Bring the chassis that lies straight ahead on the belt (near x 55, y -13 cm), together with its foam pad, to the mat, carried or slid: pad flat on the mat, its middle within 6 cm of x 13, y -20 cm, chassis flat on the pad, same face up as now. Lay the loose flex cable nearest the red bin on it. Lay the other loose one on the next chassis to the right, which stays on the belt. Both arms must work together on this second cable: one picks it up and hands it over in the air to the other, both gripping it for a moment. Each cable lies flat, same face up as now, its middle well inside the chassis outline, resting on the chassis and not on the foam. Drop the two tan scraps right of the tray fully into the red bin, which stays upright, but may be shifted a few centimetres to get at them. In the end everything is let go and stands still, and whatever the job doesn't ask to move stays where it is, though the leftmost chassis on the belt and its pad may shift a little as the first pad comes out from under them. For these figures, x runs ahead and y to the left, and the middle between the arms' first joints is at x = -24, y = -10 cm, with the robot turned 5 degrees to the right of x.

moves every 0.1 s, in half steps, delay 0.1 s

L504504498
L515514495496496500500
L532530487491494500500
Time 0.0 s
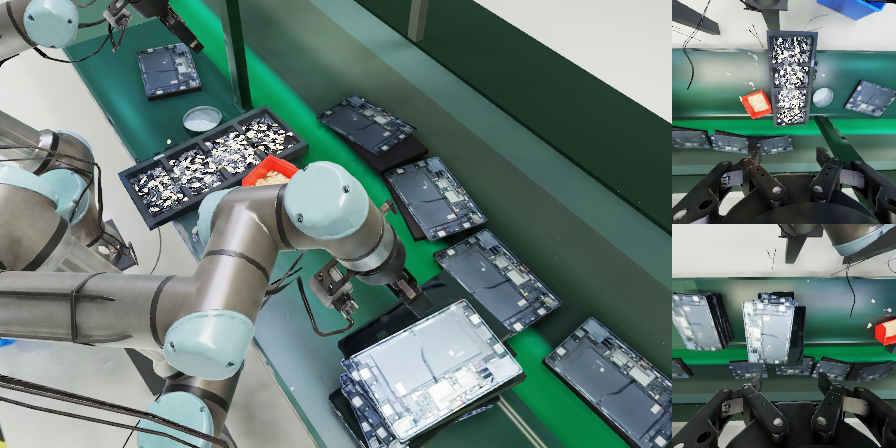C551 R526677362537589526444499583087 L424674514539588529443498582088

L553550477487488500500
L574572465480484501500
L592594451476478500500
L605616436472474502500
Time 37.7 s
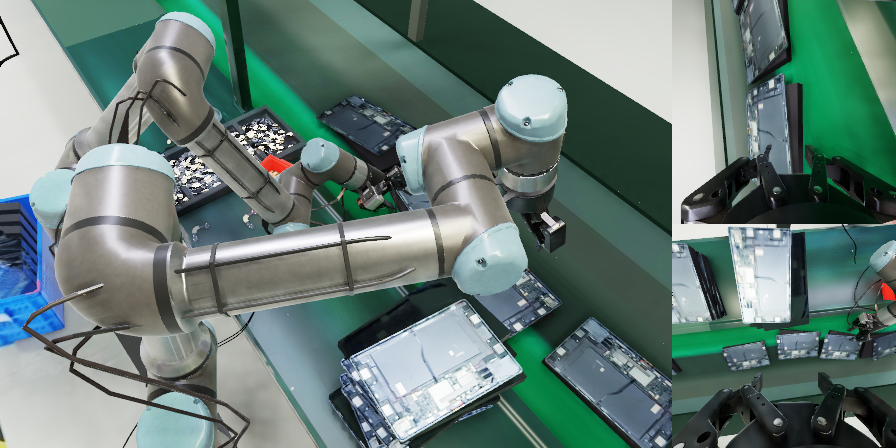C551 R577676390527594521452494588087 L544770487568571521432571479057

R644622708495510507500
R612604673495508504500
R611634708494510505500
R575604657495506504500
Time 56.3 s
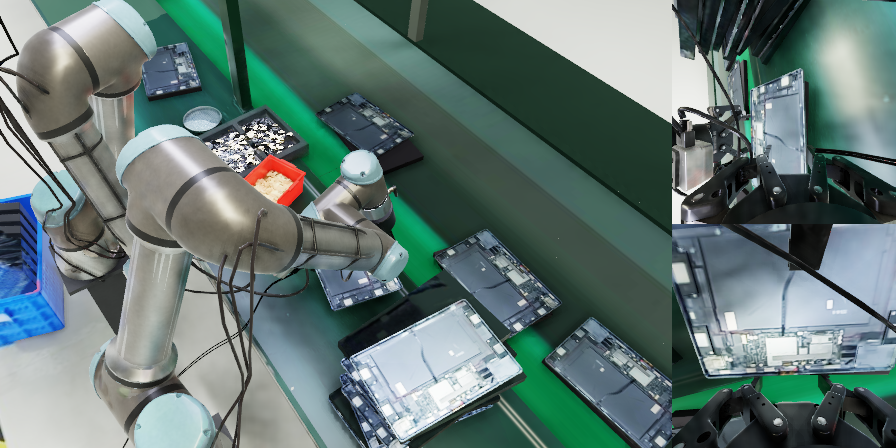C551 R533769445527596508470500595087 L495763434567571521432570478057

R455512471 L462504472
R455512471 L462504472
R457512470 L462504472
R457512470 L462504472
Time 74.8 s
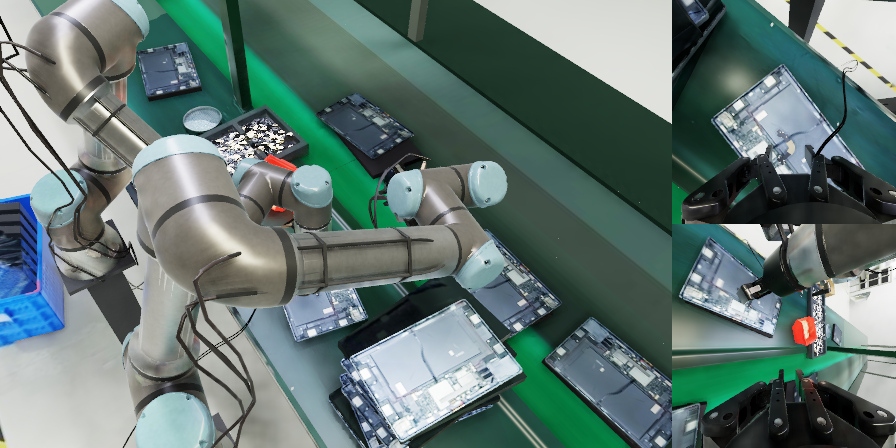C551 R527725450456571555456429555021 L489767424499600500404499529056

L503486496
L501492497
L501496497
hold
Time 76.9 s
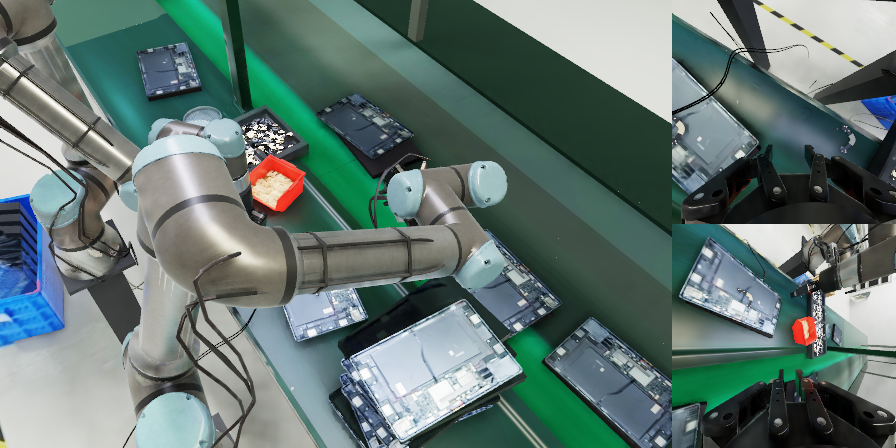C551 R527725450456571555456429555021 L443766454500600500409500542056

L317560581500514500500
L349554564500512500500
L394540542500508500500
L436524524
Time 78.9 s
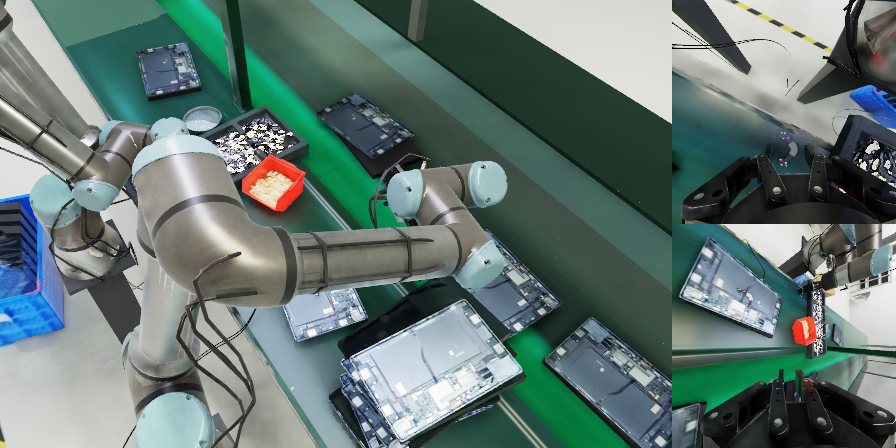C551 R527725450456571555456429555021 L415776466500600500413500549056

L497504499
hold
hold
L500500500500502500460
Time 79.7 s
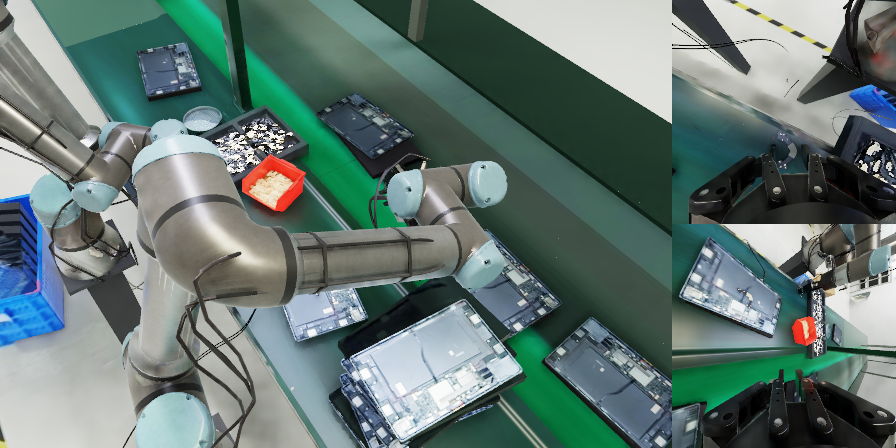C551 R527725450456571555456429555021 L415777466500600500413500549043

L500468500500500500460
L518444500500500500460
L539424497500500500460
L537436498
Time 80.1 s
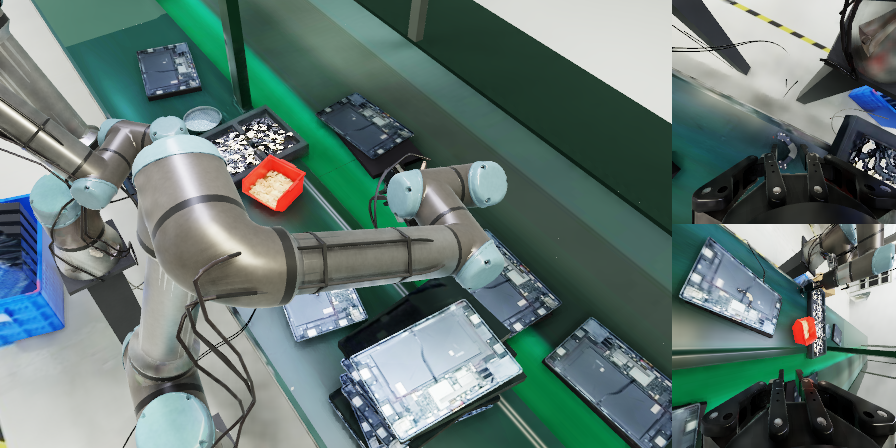C551 R527725450456571555456429555021 L415774466500600500413500550040

L529452500
L518472500
L509484500
L504492500
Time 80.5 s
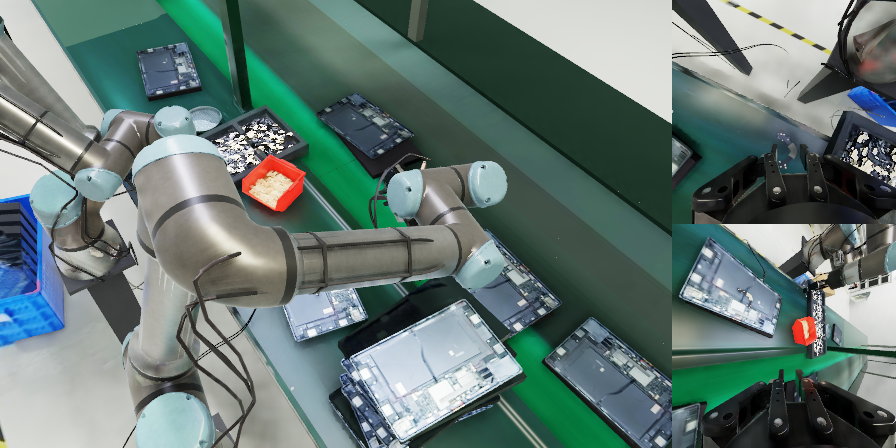C551 R527725450456571555456429555021 L419767466499600500413500550040

L503494501
hold
hold
hold
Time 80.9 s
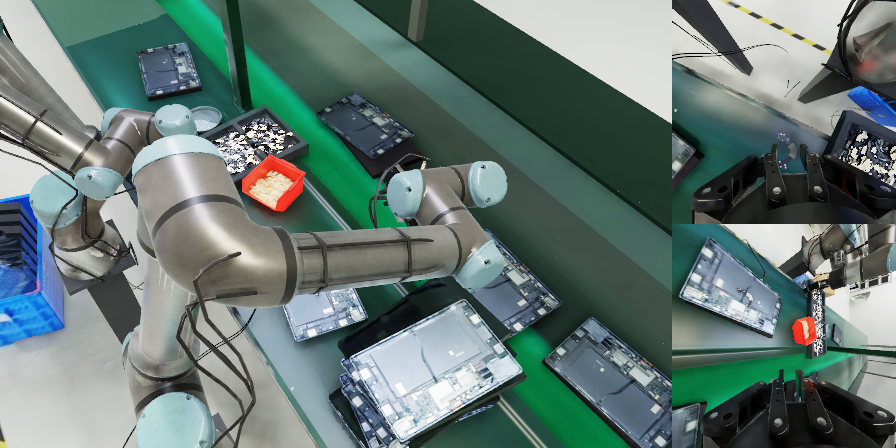C551 R527725450456571555456429555021 L419767466500600500413500550040

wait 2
L502500499
L507498497499504498490
L518494491496510497490
L531488485494516496490
L543482479491524495490
L557474475488530493490
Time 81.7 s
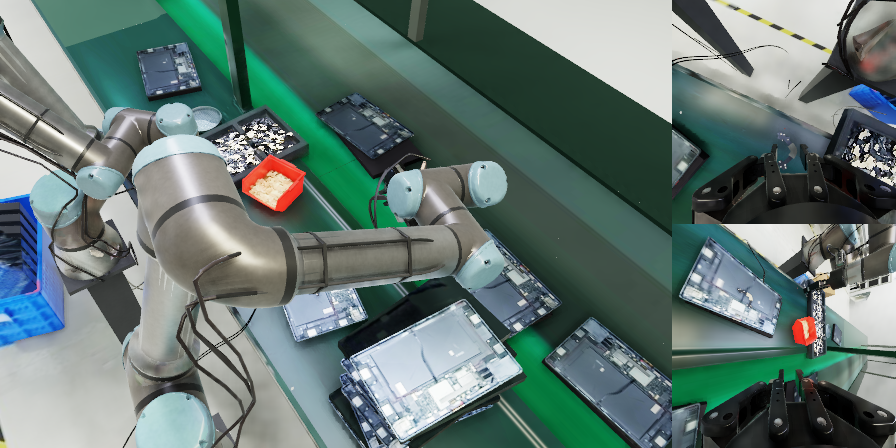C551 R527725450456571555456429555021 L422765465501600498416502554040

L570468471487538491490
L584464466483544488490
L596460465482550486490
L609456463482554482490
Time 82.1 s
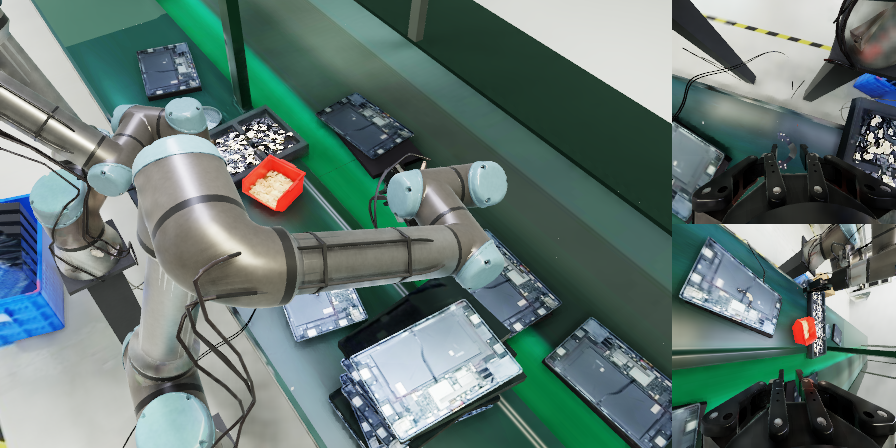C551 R527725450456571555456429555021 L430761461504600492426509566040

L620454463481560478490
L629452465482564476490
L638452465482568471490
L645452468484570468490
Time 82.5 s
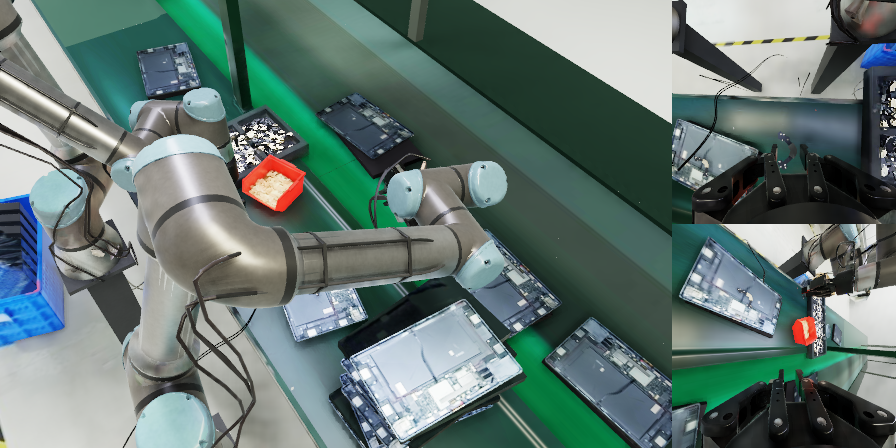C551 R527725450456571555456429555021 L445756457509598482446520582040

L651452472485572463490
L656452478487574460490
L659454484487576455490
L661456489491576453490
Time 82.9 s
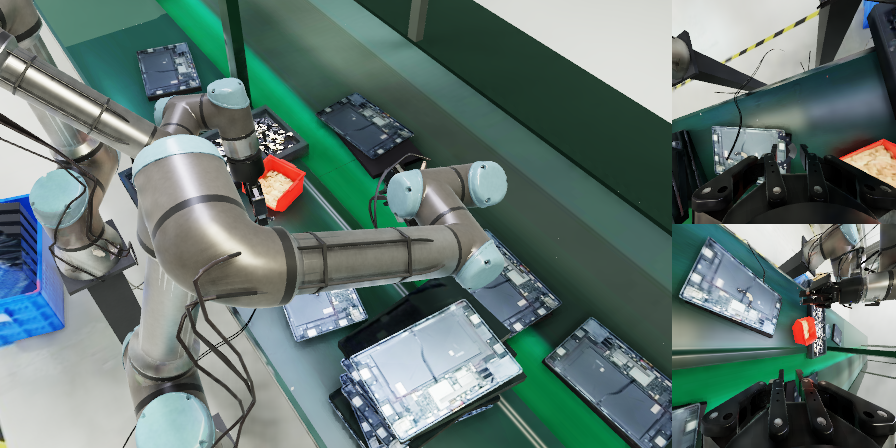C551 R527725450456571555456429555021 L461751454516595473472531591040

L659458495494576450490
L657460500495574447490
L656464505498572445490
L649468511500570445490
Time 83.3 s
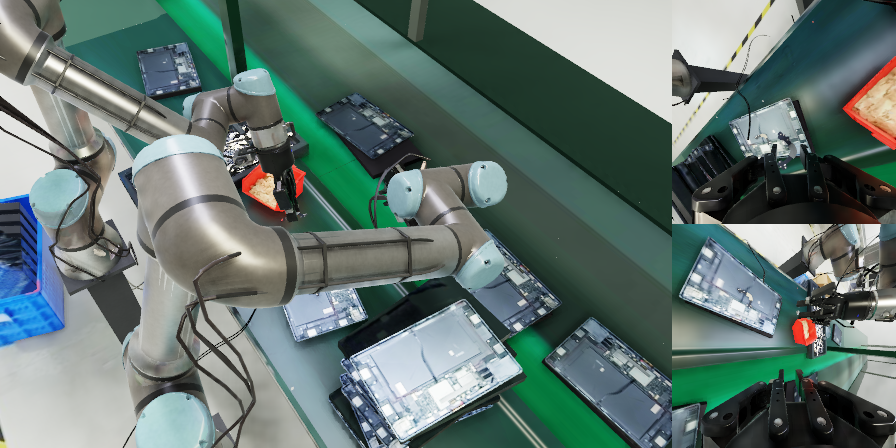C551 R527725450456571555456429555021 L480745453525589463509536593040

L643470516502566444490
L636474519504564445490
L627478524505560446490
L619482525506556448490
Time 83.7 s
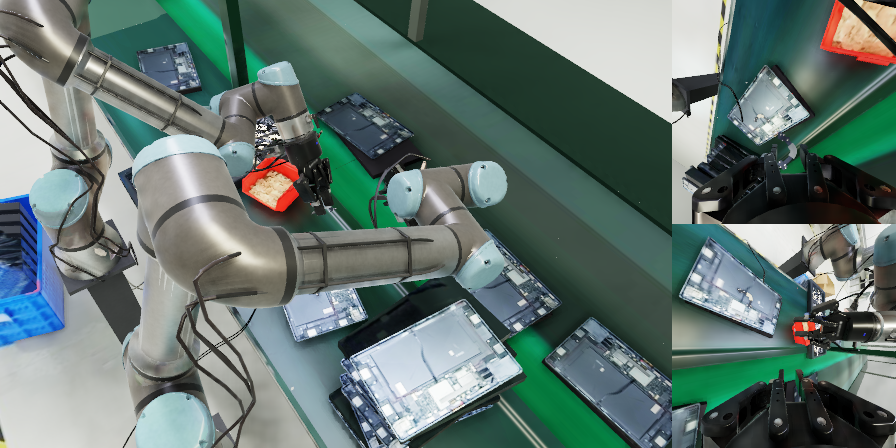C551 R527725450456571555456429555021 L497741454533583455543530586040

L608486526507550450490
L597488527509546454490
L585492526508540456490
L571494524509534463490
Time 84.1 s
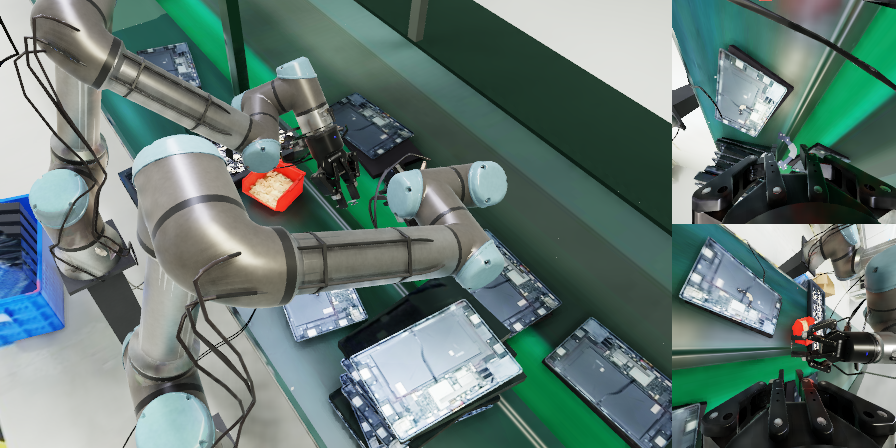C551 R527725450456571555456429555021 L511739457540576449565516574040

L559496521507528468490
L546498518506522475490
L533498513505516482490
L521500508503510488490
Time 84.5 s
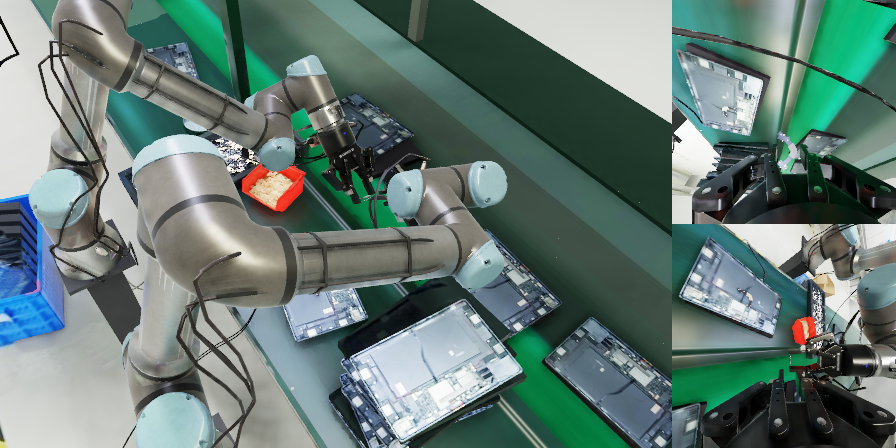C551 R527725450456571555456429555021 L518738460543572446575504566040

L513500505501506493490
L506502504
L503502501
hold
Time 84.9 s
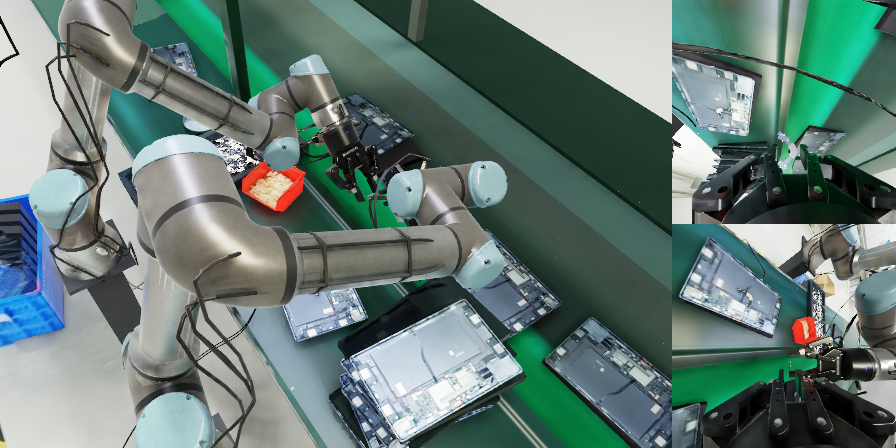C551 R527725450456571555456429555021 L520738461545571445578500563040

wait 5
R484518512
R453554531
R436570542
R442562537
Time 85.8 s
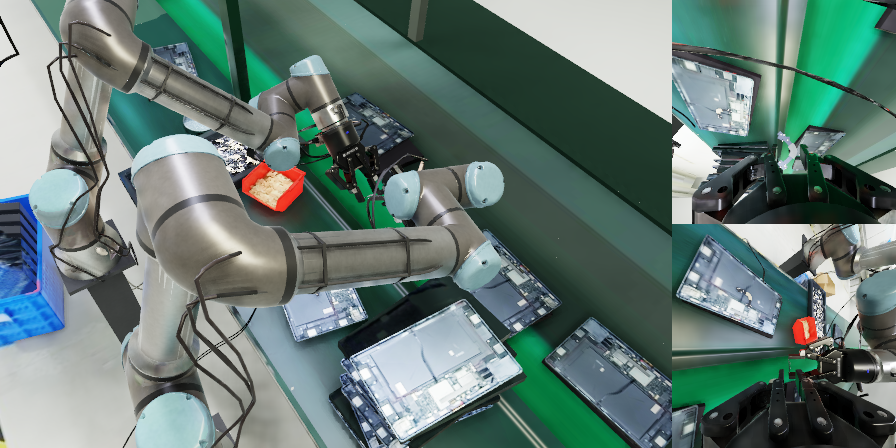C551 R524729452456571555456429555021 L520738461545570445578500563040

R459544526
R476526516
R488514508
R493508503
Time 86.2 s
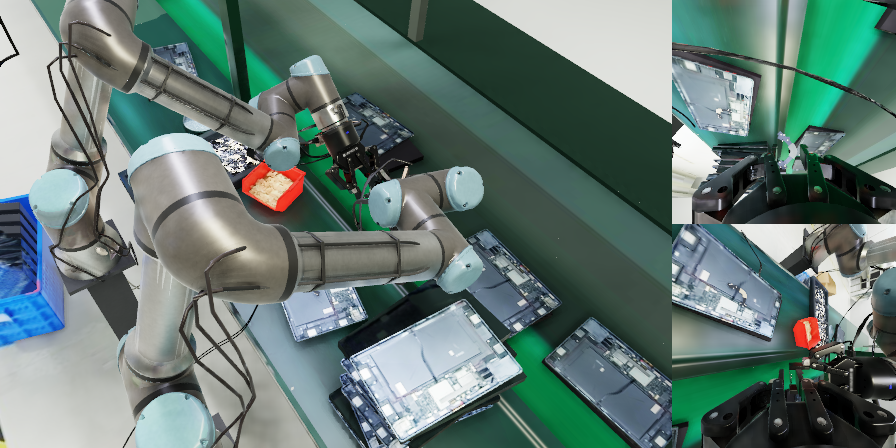C551 R520734455456571555456429555021 L520738461545570445578500563040

R496504502
hold
hold
hold
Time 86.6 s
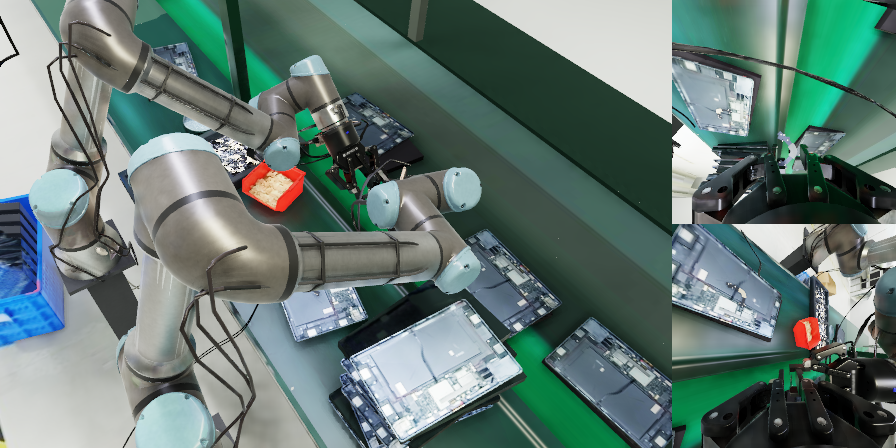C551 R519734455456571555456429555021 L520738461545571445578500563040

R500498500500498500478
R500498500500498500478
R500498500500498500478
hold
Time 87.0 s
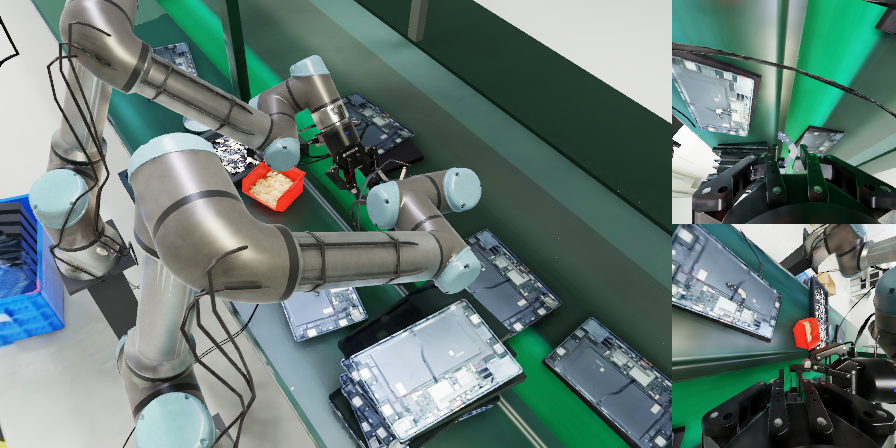C551 R519734455455571555456429555013 L520738461544571445578500563040

R502498499500500500494
hold
hold
hold
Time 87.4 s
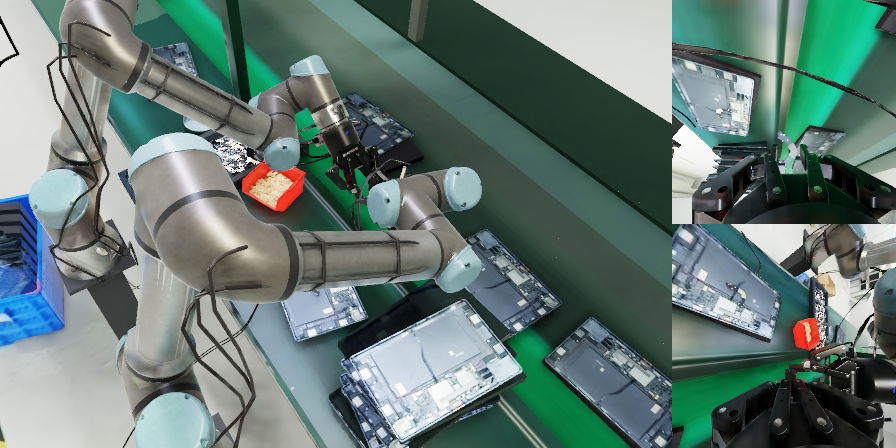C551 R519734455455570555456429555002 L520738461545571445578500563040

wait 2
L501500502500500500520
L501500502500500500520
L495492507500500500520
L489482514500500500520
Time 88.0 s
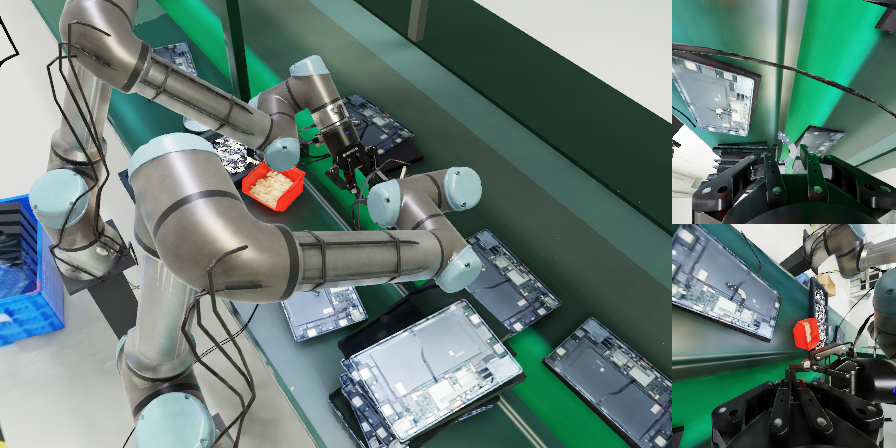C551 R519734455455570555456429555002 L520738461544571445578500563040

L478456528500500500519
L469430542500500500505
L459406553
L454386562
